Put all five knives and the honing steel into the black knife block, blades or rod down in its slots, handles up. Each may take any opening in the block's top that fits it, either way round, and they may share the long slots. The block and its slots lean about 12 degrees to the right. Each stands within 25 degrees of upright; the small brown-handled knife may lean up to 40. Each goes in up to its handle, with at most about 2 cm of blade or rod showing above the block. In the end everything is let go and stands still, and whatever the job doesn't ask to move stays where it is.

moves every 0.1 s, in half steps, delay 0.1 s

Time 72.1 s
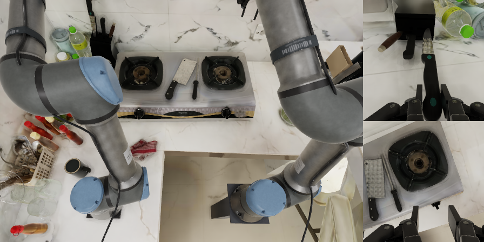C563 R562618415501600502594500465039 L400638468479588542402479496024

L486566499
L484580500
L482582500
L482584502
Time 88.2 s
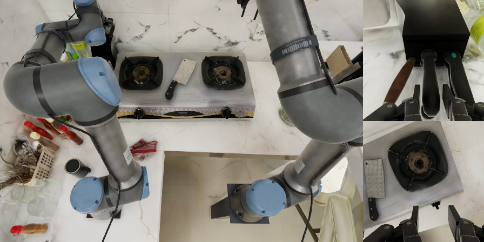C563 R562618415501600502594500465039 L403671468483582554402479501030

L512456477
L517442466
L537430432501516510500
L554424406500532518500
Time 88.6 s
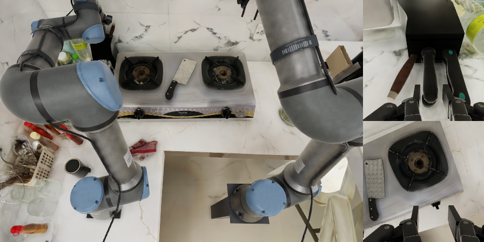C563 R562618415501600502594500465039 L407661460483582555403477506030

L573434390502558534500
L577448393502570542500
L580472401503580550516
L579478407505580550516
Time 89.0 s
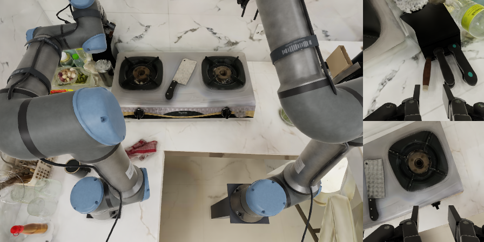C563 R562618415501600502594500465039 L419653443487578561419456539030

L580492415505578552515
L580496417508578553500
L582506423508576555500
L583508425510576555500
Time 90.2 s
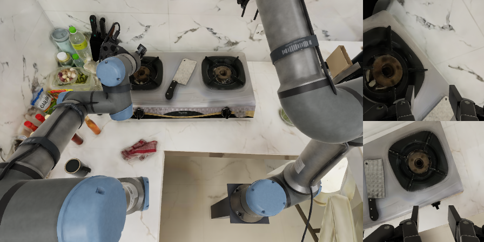C563 R562618415501600502594500465039 L462664406511559580571439536046

L589558462525564564500
L589562464527562566500
L592574476529560565500
L593582482531560565500
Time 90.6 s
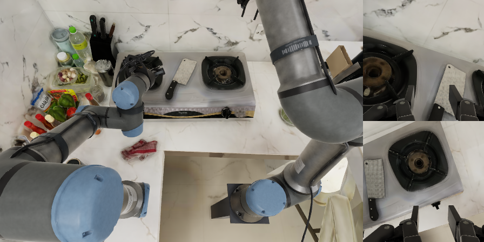C563 R562618415501600502594500465039 L480677400521551584597477489046

L582590497526546552500
L573588506518534538500
L548568515508516517500
L530546517503508508500
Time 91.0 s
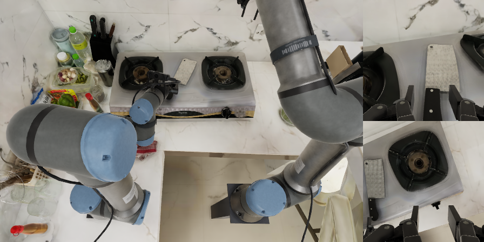C563 R562618415501600502594500465039 L492691401527548584595500469046

L511518511
L507506505
hold
hold
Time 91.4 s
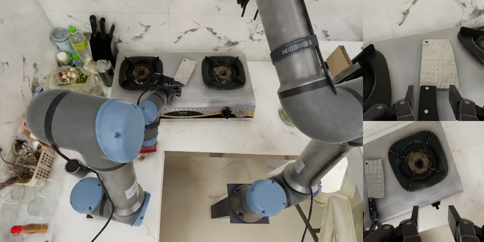C563 R562618415501600502594500465039 L493693402527547584595500469046

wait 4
L500506504
L501514508
L504526518502502500500
L504534522
L505538526
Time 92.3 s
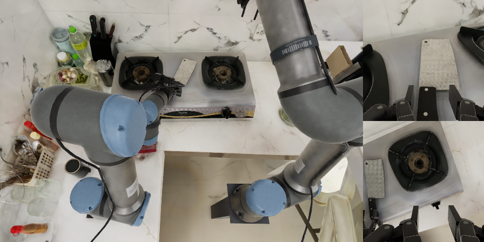C563 R562618415501600502594500465039 L494697405528547584595500468046

L503540524498502500500
L502536520
L501532514
L501520506
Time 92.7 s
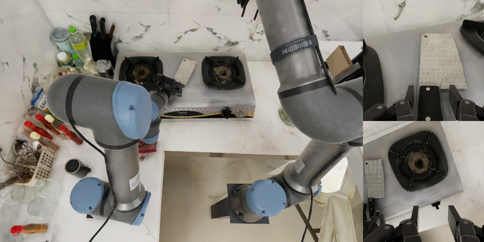C563 R562618415501600502594500465039 L494703408529547583594500467046

L500514504
L500506500
L500504500
hold
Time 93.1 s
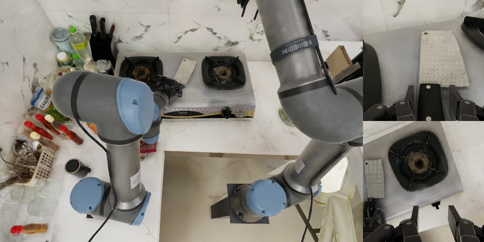C563 R562618415501600502594500465039 L494704408529547583594500467046

hold
L498504500
L498506500
L498506500
hold
L498502500500500500460
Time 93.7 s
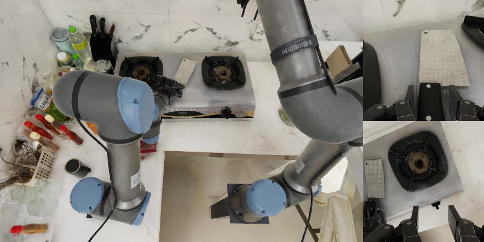C563 R562618415501600502594500465039 L494704408529547583594500467046

L498500500500500500460
L498502500500500500460
L500502500500500500466
L500500500500500500466
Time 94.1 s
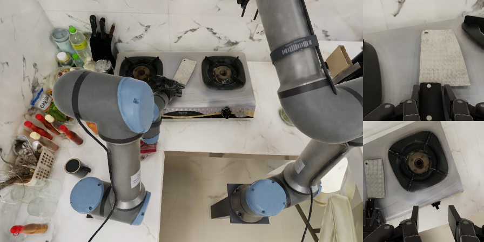C563 R562618415501600502594500465039 L494704408529547583594500467033

L500500500500500500466
L500494500
L500490500
L500474500
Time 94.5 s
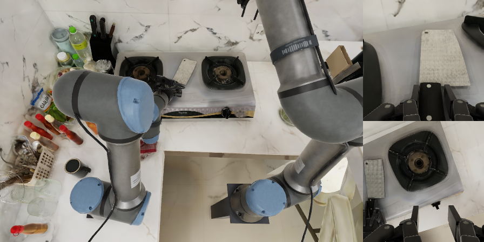C563 R562618415501600502594500465039 L494704408529547583594500467033

L500460500
L500452500
L500454502
L500466502
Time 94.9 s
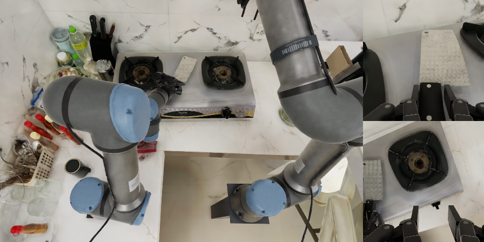C563 R562618415501600502594500465039 L494698408529548583594500467033

L500474502
L500488502
L500492502
L500496502
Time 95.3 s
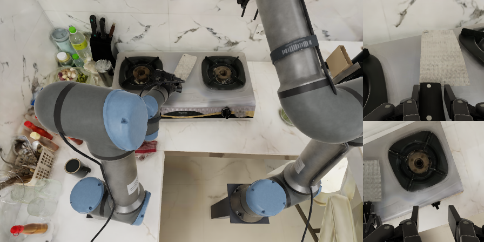C563 R562618415501600502594500465039 L494695408529547583594500467033

L500496502
L500496502
L500496502
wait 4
L498478500
L494456501
L480418500495492490490
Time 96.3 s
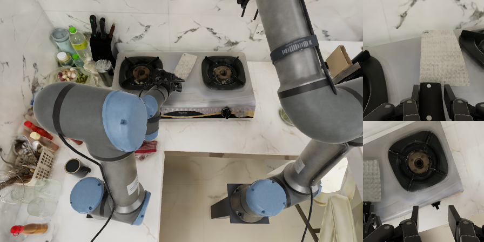C563 R562618415501600502594500465039 L494691408529547583594500467033

L470398501488484481490
L452376503478464460490
L442374504472452449490
L428384508469440437490
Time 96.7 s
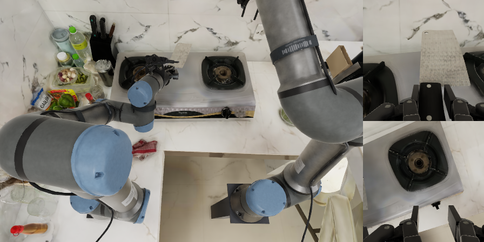C563 R562618415501600502594500465039 L486671409524551582596478486033

L426398508469440437490
L425418512469438437490
L427424512471436437490
L425438516473432438490
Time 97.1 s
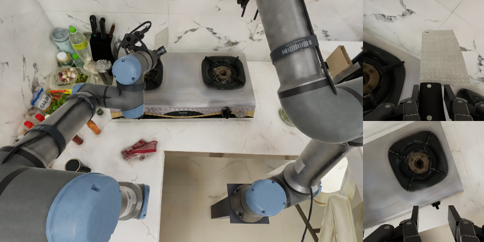C563 R562618415501600502594500465039 L473655411514560579577444529033

L425442516475432438490
L424452520478430440490
L424456520480430440490
L424462524482426442490
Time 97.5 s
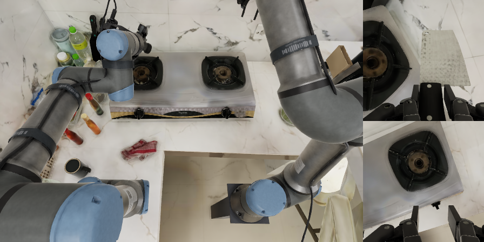C563 R562618415501600502594500465039 L460646414505567574531429563033

L422466526482426444490
L423470530484424445490
L423476534484424445490
L424480538488422447490
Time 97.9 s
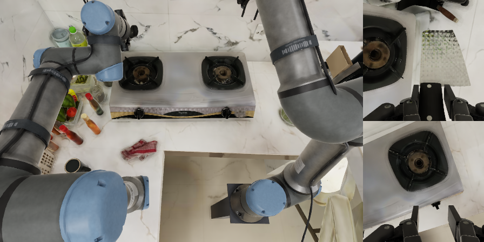C563 R562618415501600502594500465039 L446639419497574567474435571033

L422484544489422449490
L421490551491420451490
L422494557491418453490
L421502571493416454490
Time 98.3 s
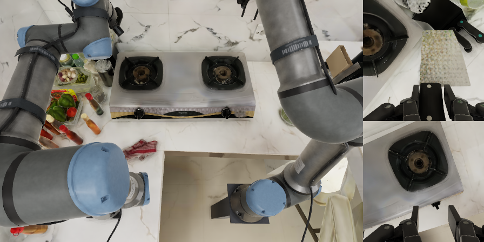C563 R562618415501600502594500465039 L430637429489581557420458543033

L420506581493416454490
L421516605496424460490
L424524617496432466490
L444530617496462482490
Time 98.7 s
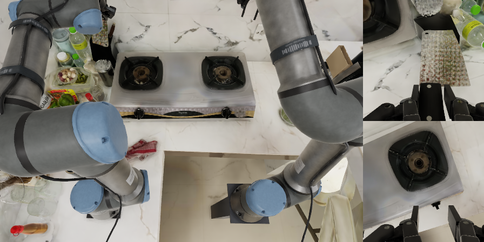C563 R562618415501600502594500465039 L418638445484585550403479506033

L461530603497484492490
L482524572
L487518552
L496510523
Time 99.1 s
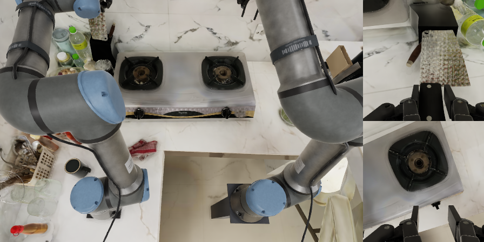C563 R562618415501600502594500465039 L412642461484586548402482500033

L499506510
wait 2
L500508500
L500514502498498500490
L500522502
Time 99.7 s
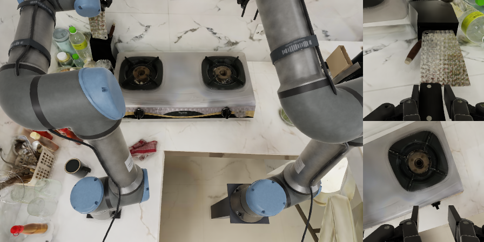C563 R562618415501600502594500465039 L412643461484586548402482499033

L498526500
L498528500
L496530500
L492540501
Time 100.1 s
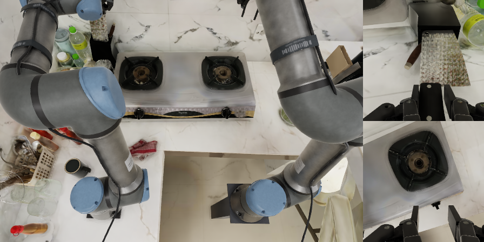C563 R562618415501600502594500465039 L411648462483587547402482499033

L488552499
L484572500
L482580502
L482592502
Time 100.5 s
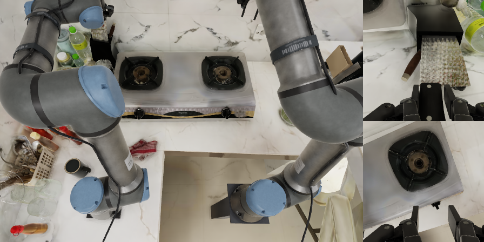C563 R562618415501600502594500465039 L409660462483587547402482499033

L482594500
L482598500
L480598500
L482586500
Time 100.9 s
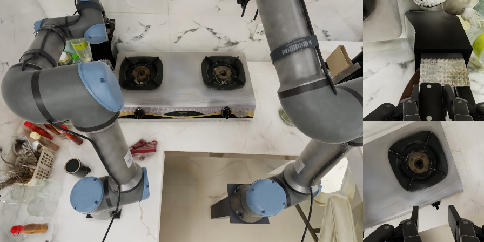C563 R562618415501600502594500465039 L405676462483587547402482499033

L484576500
L490556499
L492548501
L494530499
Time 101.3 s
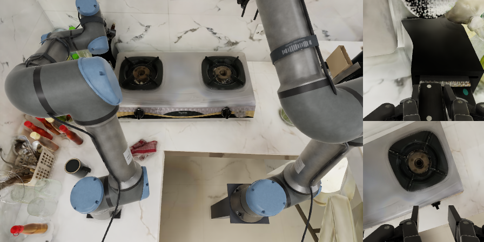C563 R562618415501600502594500465039 L404686462483587547402482499033

L496520500
L498510498
L500506500
L500504498
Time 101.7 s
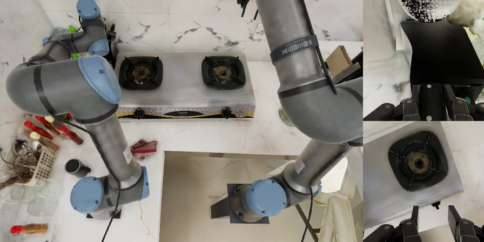C563 R562618415501600502594500465039 L403687462483587547402482499033

L500504498
L500504498
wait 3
L500502500500500500514
L500502500500500500507
L500502500500500500507
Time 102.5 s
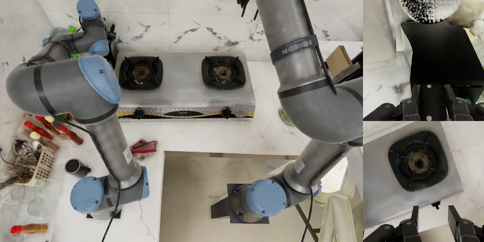C563 R562618415501600502594500465039 L403687462483587547402482499037

L500500500
L502484484
L506468465
L513436434
